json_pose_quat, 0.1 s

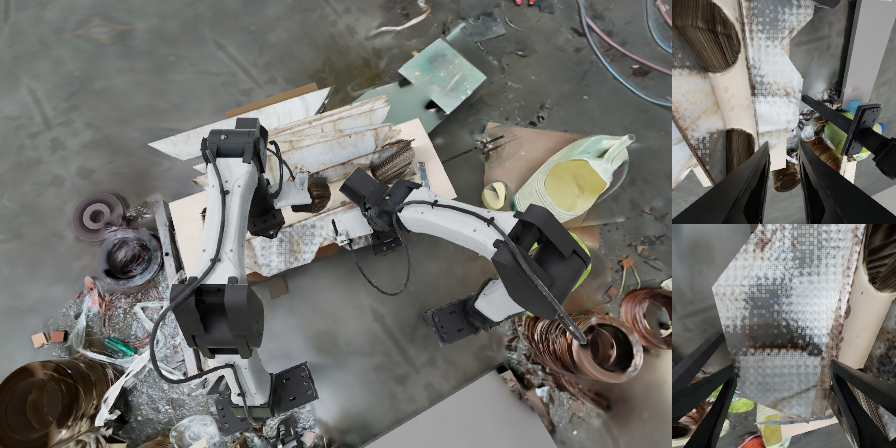R 273 -109 29, 17 0 -99, 99 -2 17, 98. L 315 113 137, -25 1 -97, -97 -1 25, 32. Camera 81 58 892, 25 -9 -96, -36 -93 0
{"right": {"position": [0.273, -0.109, 0.029], "rotation": [0.059, 0.711, 0.698, 0.062], "gripper": 0.098}, "left": {"position": [0.315, 0.113, 0.137], "rotation": [0.087, 0.706, -0.697, -0.094], "gripper": 0.032}}

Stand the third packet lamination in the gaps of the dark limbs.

{"right": {"position": [0.279, -0.113, 0.022], "rotation": [0.053, 0.713, 0.697, 0.049]}, "left": {"gripper": 0.033}}
